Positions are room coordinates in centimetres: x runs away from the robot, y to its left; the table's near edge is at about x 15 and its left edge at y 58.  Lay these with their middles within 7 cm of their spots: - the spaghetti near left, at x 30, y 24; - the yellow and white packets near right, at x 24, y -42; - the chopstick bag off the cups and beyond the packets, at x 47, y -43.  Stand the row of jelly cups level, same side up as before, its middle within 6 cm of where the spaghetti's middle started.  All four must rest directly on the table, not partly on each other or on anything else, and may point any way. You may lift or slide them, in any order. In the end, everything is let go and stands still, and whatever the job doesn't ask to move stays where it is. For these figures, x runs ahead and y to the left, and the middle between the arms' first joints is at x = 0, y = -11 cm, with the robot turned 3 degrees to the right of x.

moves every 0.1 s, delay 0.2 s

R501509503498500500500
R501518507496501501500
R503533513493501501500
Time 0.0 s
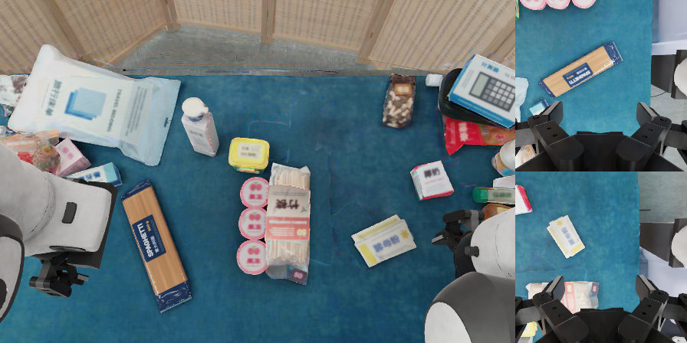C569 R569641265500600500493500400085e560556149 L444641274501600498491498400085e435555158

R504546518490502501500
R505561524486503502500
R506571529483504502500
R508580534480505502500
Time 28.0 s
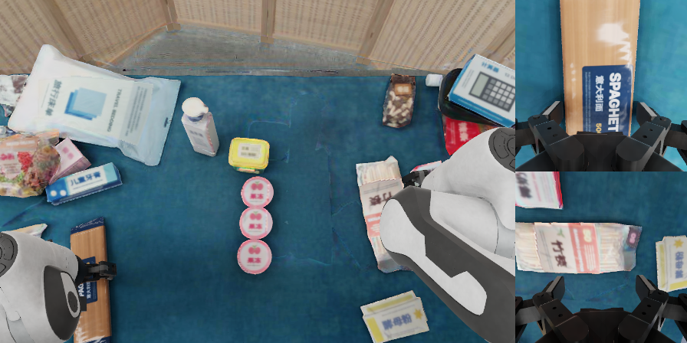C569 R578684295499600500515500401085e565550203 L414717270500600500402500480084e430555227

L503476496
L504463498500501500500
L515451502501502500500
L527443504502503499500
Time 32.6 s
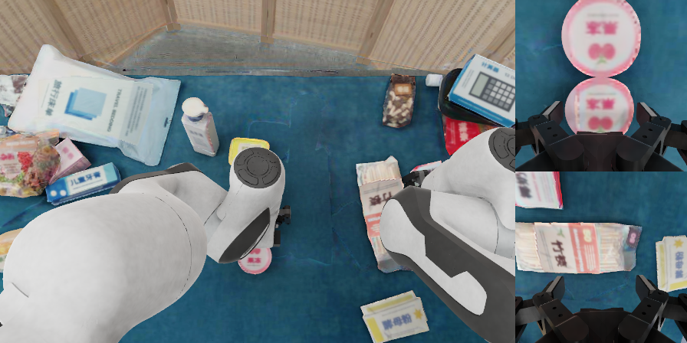C569 R578684295499600500515500401085e565550203 L504713300499600499400499503084e460565237

L500502500501499499460
L500501499501500500460
L500501499501500500460
L500501499501500500460
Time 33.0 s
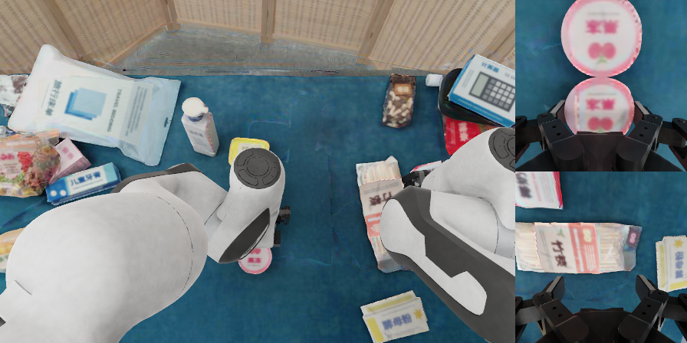C569 R578684295499600500515500401085e565550203 L504713300500600499400500502073e461565238

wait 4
L499495496
L498488493
L491478487
L484468482
L466464479
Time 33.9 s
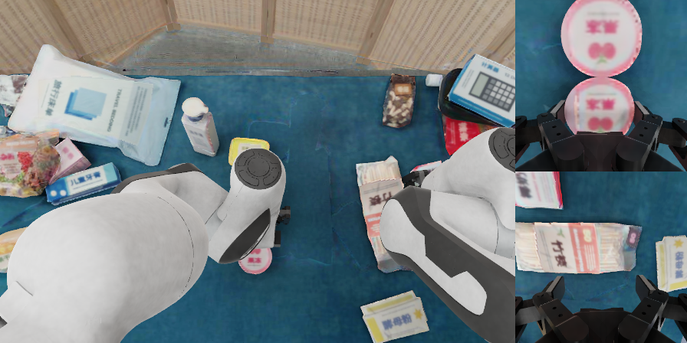C569 R578684295499600500515500401085e565550203 L504713300499600499400499503073e460564236

L449462478
L429469480
L417477481
L412483483
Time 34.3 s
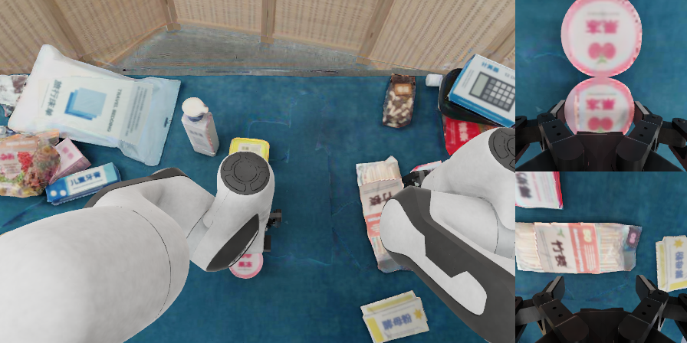C569 R578684295499600500515500401085e565550203 L494707297498600500400498502073e455560231

L413487484
L422489485501501497490
L430490486501501497490
L442494487502501497490
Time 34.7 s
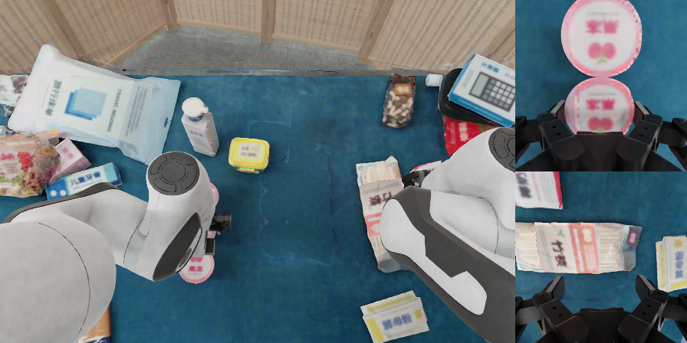C569 R578684295499600500515500401085e565550203 L467705294497600498400497501073e447555226

L452499489502501497490
L466505490502502497490
L477510492502502498490
L488512494502501498490
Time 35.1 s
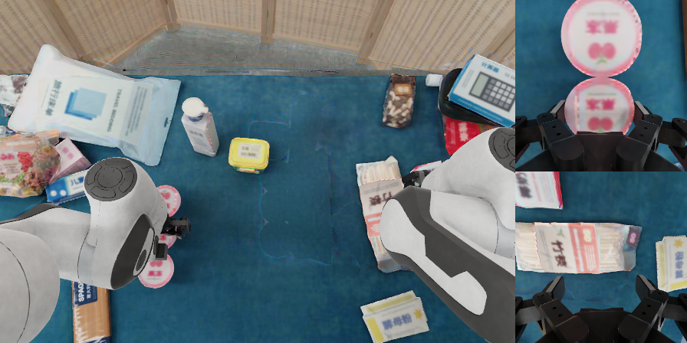C569 R578684295499600500515500401085e565550203 L450707292498600498400498501073e442554225

L496514496
L499513497
L499511498
L499508499
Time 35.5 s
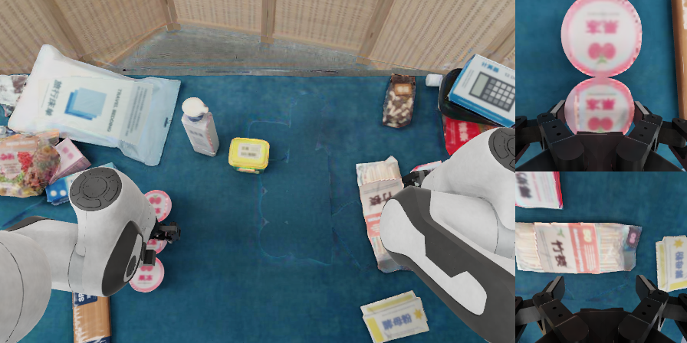C569 R578684295499600500515500401085e565550203 L447711290498600499400498501073e441555227

L499506500
L499503501
L499502501
L499502501
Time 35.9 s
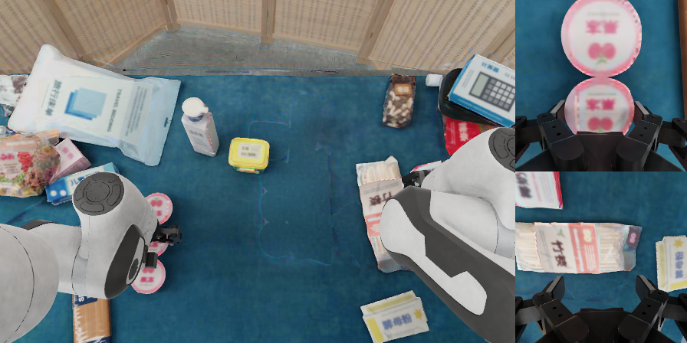C569 R578684295499600500515500401085e565550203 L448713290499600499400499501073e442556229

L499502501
L499502501
hold
L500502499
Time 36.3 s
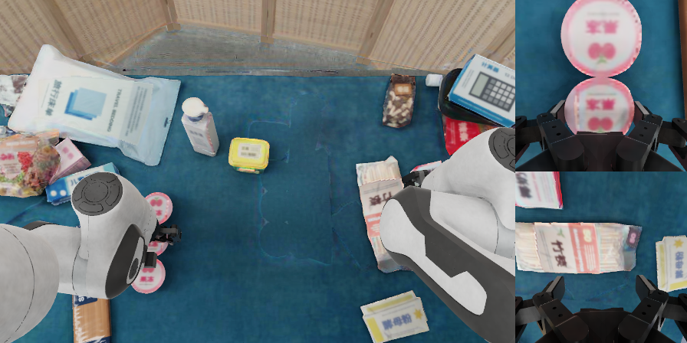C569 R578684295499600500515500401085e565550203 L447713291499600499400499501073e442556230

L500502498
L500502498
L500502498
L500502498
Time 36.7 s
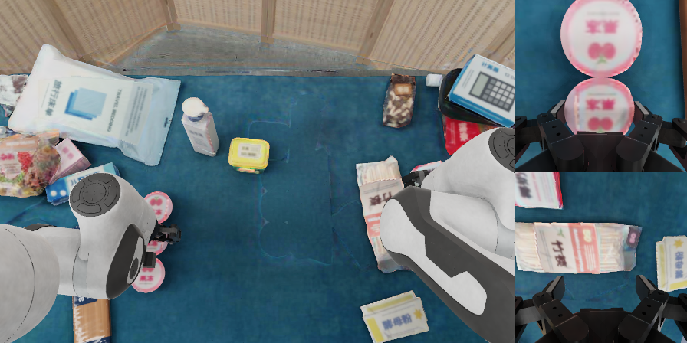C569 R578684295499600500515500401085e565550203 L447713291500600500400500502073e442556230

L500502498500501500514
L500502498500501500512
L500502498499501500512
L500501497499500500506
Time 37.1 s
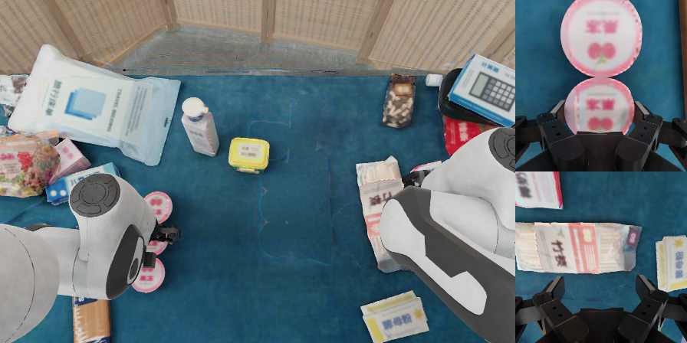C569 R578684295499600500515500401085e565550203 L447713291500600501400500502079e442557230

L500500497
L501498498
L501498498
L502498498
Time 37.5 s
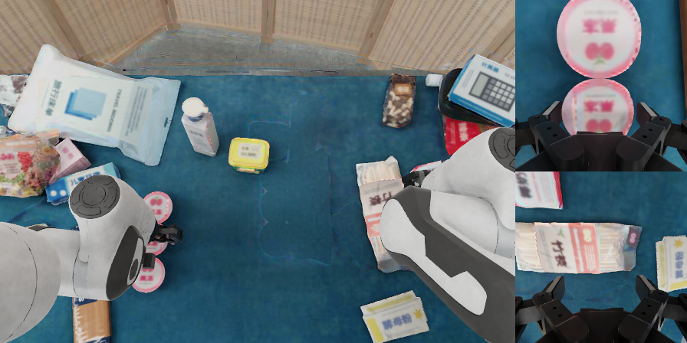C569 R578684295499600500515500401085e565550203 L447714291500600501400500502085e442557230

L502498498
L502498498
L502498498
L501492496
L501486494
L500473494
L500461494
L500447493
L500437492
L499436490
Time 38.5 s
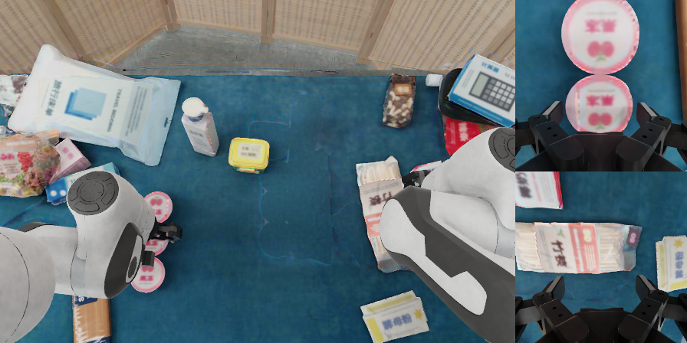C569 R578684295499600500515500401085e565550203 L447708292500600500400500503085e441554224

L499439488
L498449486
L498458486
L498472486
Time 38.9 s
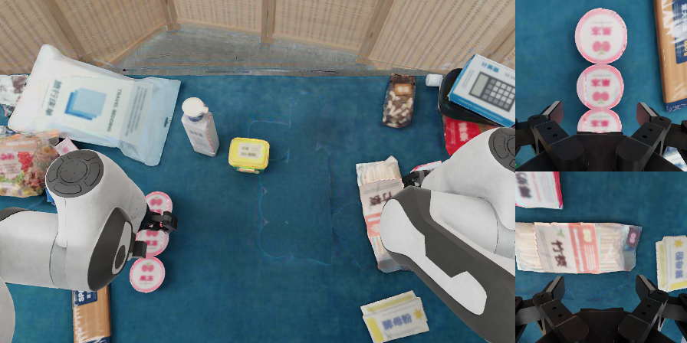C569 R578684295499600500515500401085e565550203 L447692293500600501400500502085e440550211

L499483487
L499491487
L499495488
L499495489
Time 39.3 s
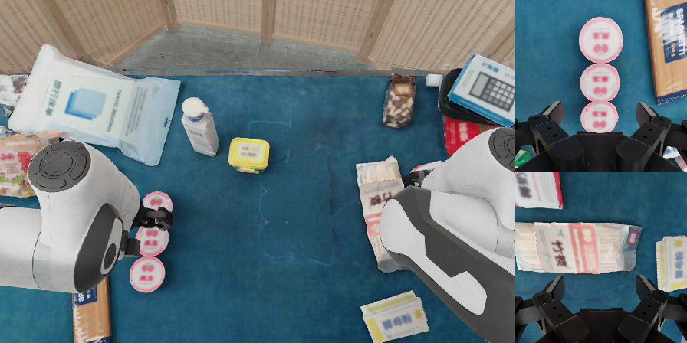C569 R578684295499600500515500401085e565550203 L447686292500600502400500502085e439548203

L499495490
L499495490
L499495490
L498494490
L498494491
L499494491
L499494491
L499494491
L499494491
L499494491
L499494492
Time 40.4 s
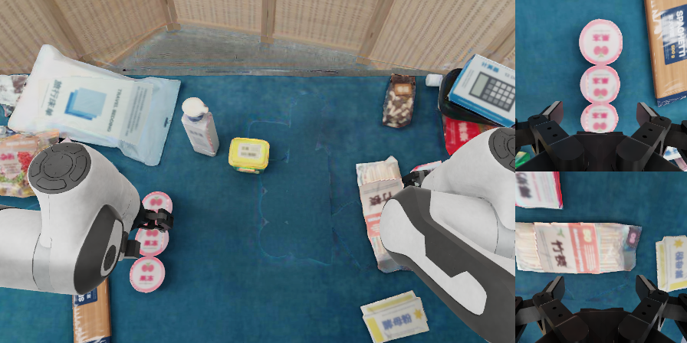C569 R578684295499600500515500401085e565550203 L447687291500600501400500502085e439548203

L499495494
L499497496
L499499498
hold
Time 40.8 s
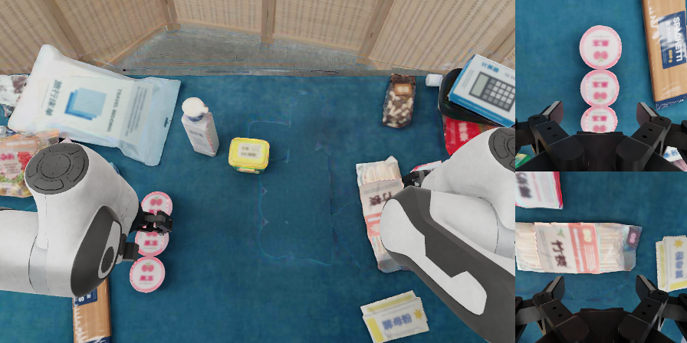C569 R578684295499600500515500401085e565550203 L447685290500600500400500502085e439548201

hold
hold
hold
hold
